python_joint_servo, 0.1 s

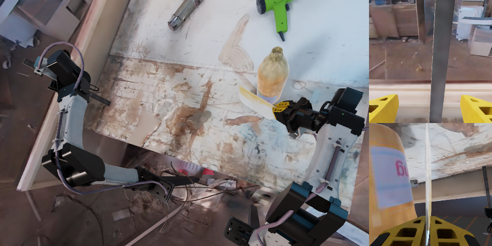R joints -7 122 97 -58 -59 110, 442 -141 134, 17 85 -50, -94 29 18, 1. L joints 42 95 82 -8 -54 -18, 250 633 317, -13 97 -21, 99 13 0, 58. Camera 206 -146 833, 11 38 -92, 40 -86 -31
right.servo_j([-0.131, 2.124, 1.693, -1.014, -1.030, 1.923])
right.gripper.move(0.001)
left.servo_j([0.728, 1.658, 1.426, -0.148, -0.934, -0.308])
left.gripper.move(0.058)

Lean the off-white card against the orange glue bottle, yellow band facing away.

right.servo_j([-0.139, 2.160, 1.701, -1.030, -1.072, 1.933])
right.gripper.move(0.000)
